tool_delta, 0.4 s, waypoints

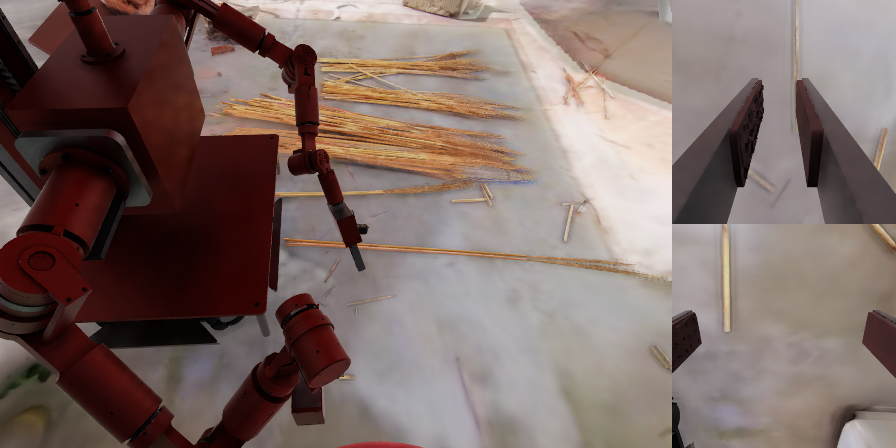R -40 733 208, 3 100 -1, 6 -2 -100, 94. L 63 867 565, 33 82 -46, 16 -53 -83, 17. Camera 951, 0 78 63, 100 0 0

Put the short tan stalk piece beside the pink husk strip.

R500500500 L545455432516494502499
